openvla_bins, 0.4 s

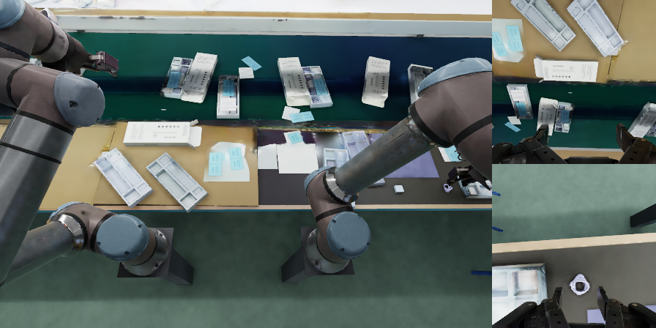R 798 69 989, -3 48 88, -100 -8 1, 50. L -391 -240 689, -3 -2 100, -100 3 -3, 88. Camera 930, 2 -49 -87

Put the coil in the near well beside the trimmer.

127 140 150 128 128 128 145 128 128 128 128 128 128 255
